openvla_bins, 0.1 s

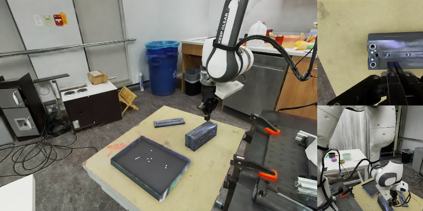R 223 56 754, 5 88 47, -78 32 -53, 5. Camera 398, -4 -88 -47

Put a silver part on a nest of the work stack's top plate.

128 131 129 128 128 128 0
